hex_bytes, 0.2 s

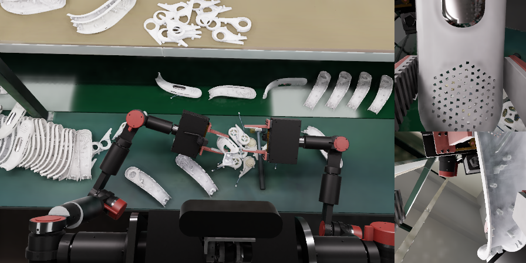R 174 958 372, -100 2 7, -5 53 -85, 69. L 98 1020 376, 95 19 -23, -30 59 -75, 51. Camera 1202, 1 92 38, 100 -1 0

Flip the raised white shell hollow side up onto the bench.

80080080080080080001D898689824A2C8F4751D9F
